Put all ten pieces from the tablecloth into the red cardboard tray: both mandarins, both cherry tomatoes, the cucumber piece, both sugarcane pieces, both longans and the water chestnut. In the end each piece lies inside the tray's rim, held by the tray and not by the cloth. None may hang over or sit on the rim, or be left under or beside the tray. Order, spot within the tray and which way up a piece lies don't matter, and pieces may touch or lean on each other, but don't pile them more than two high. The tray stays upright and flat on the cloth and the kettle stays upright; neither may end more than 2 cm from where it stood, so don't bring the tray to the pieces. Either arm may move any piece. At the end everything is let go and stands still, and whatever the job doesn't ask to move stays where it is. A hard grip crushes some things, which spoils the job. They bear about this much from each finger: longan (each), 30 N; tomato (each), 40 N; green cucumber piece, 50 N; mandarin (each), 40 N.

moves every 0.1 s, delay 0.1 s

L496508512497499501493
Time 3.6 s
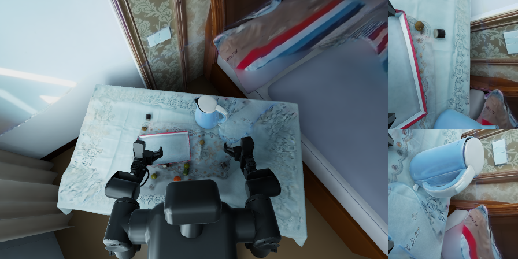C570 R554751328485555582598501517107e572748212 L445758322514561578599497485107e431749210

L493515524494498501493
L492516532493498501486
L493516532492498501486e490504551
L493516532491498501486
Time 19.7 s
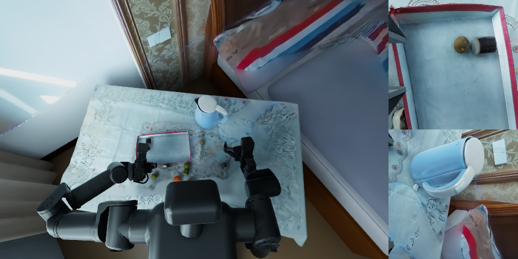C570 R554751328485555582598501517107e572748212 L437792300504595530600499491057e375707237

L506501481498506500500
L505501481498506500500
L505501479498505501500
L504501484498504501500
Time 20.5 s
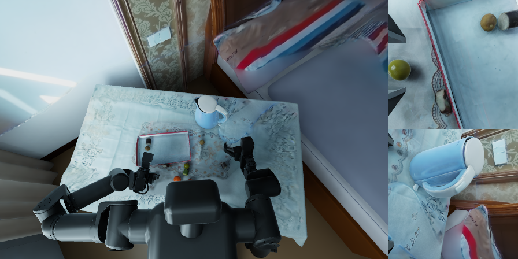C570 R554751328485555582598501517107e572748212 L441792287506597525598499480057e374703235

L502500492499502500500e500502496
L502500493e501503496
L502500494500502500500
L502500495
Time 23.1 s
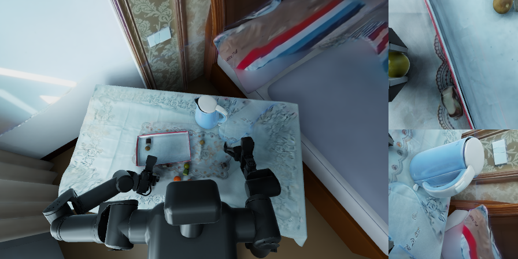C570 R554751328485555582598501517107e572748212 L443802286506597524597499476031e378712233

L500500501500500500493
L500500501500500500493
L500500500500500500493
hold
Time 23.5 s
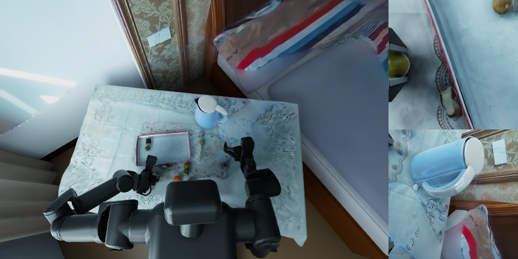C570 R554751328485555582598501517107e572748212 L443802286506597524597499476031e377712234

L495480514
L491461528
L488461540
L490473536
L489488535
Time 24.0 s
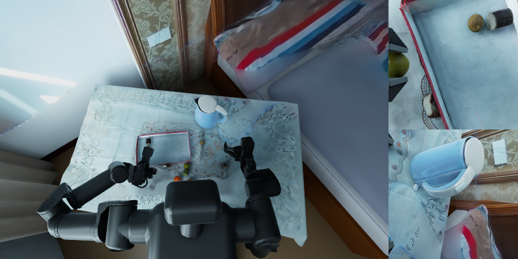C570 R554751328485555582598501517107e572748212 L440791295507597522597499476031e376708238

L488496538
L490507533
L492512527
L495513518
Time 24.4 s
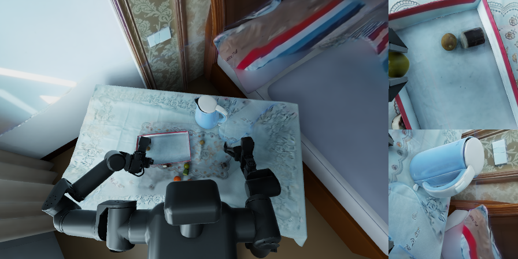C570 R554751328485555582598501517107e572748212 L435791308506597524597499476031e378711242

L497513511
L498513507
L499512504
L499509503
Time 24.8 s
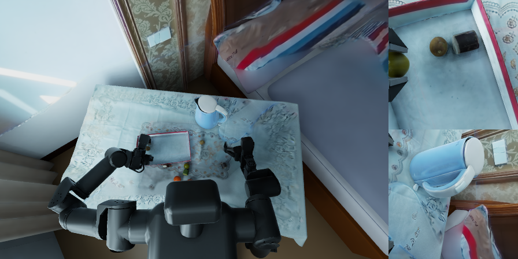C570 R554751328485555582598501517107e572748212 L433796312506597524597499476031e381715245

L499507503
L499507503
L500506502
L500506502
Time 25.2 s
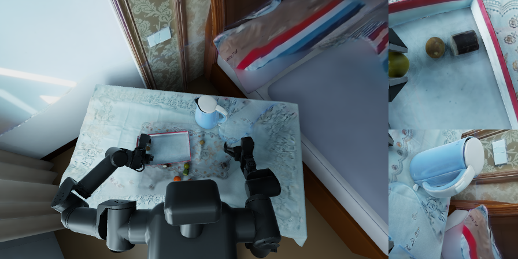C570 R554751328485555582598501517107e572748212 L433799314506597524597499477031e382717245

L500505501500500500514
L500504500500500500513
L500503499500500500509
hold
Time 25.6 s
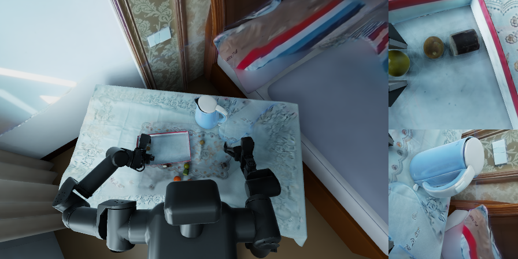C570 R554751328485555582598501517107e572748212 L433801314506597524597500476042e382718245

hold
hold
L502483498500501500500
L504464497500503500500
L510466494501505500524
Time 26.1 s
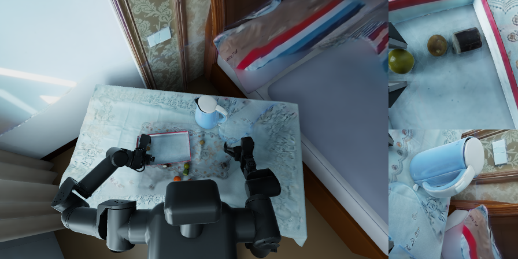C570 R554751328485555582598501517107e572748212 L434797312507597523597499476043e382717245

L516479489501506500524
L524492480500509500516
L526498477500510500500
L529502475500510499500
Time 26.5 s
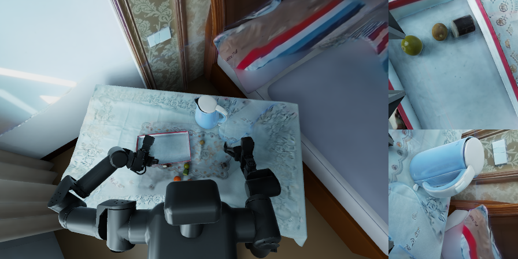C570 R554751328485555582598501517107e572748212 L441790308509597523594500467066e381715246

L528503474500511500500
L528503474500511500500
L529502475500511499500
L528502474499511500500
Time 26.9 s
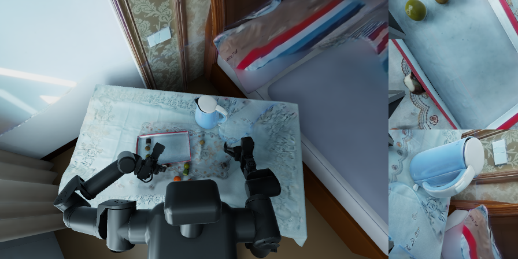C570 R554751328485555582598501517107e572748212 L452791299512597522588500453066e383720245

L528503474499511500500e514519499
L529502476500511499500
L527502477500510499500
L517501484500506500500
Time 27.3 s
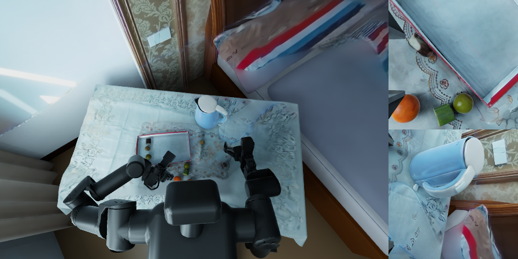C570 R554751328485555582598501517107e572748212 L463792290515597519580499441066e388726246

L514501487500504500500
L514501488500504500500
L515500487500505499500
L512500490500504499500
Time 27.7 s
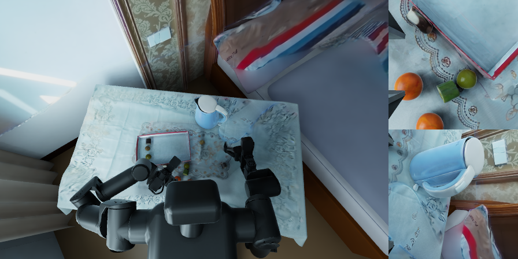C570 R554751328485555582598501517107e572748212 L470793284516597518577499436066e392730246

L509500492
L507500493500502500500
L506500494e502500505
L506500494500502500500e501499506
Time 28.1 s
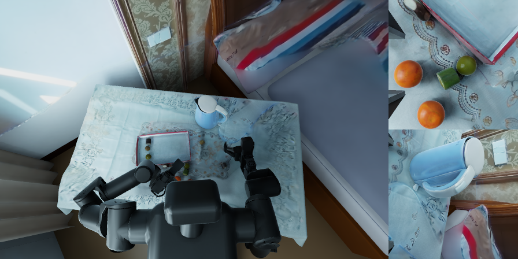C570 R554751328485555582598501517107e572748212 L473793282517597518575499433066e394732246

L505499496
L505499496500502500500
L505499497
L503499499
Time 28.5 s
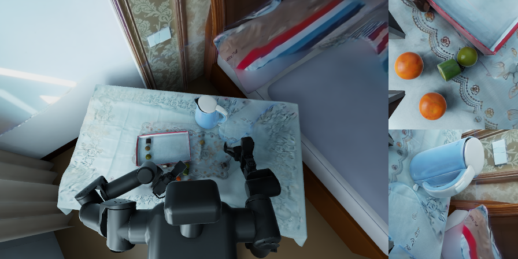C570 R554751328485555582598501517107e572748212 L475793280517597517573499432066e394732247

hold
hold
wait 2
L501507502
L502513503
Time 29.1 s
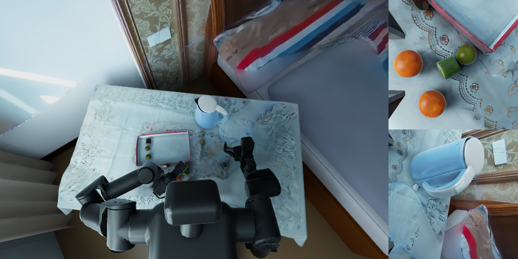C570 R554751328485555582598501517107e572748212 L476794280518597517573499431066e395733248

L501514502
L501512500
L501510500
L501508499
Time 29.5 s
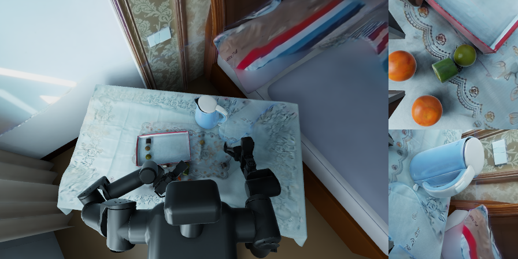C570 R554751328485555582598501517107e572748212 L476798281518597518573499431066e396734247

L501507499
L501507500
L501506500
L501505499500500500493
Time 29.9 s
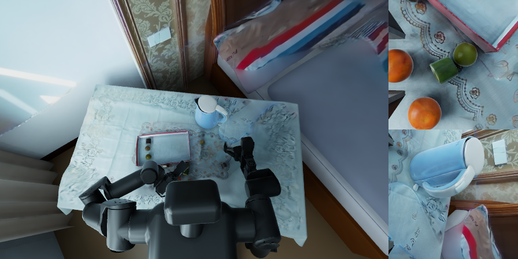C570 R554751328485555582598501517107e572748212 L477801282518597517573499431066e397735247

L501505499500500500493
L500503499499500500486
L500501499500500500486
L500500500500500500486
